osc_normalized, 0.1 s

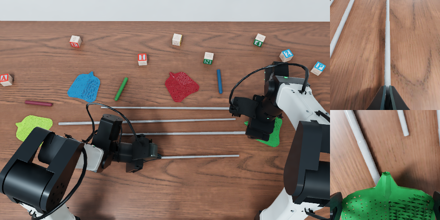R 328 -275 53, 3 8 -100, 96 -29 1, 87. L 230 25 27, 2 -86 -51, -100 -2 -1, 6. Camera 3 -16 893, 41 2 -91, 1 -100 -2

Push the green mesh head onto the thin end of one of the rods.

[-0.033, 0.007, -0.003, 0.000, 0.001, 0.055, -0.80, 0.000, 0.000, 0.000, 0.000, 0.000, 0.000, 0.96]
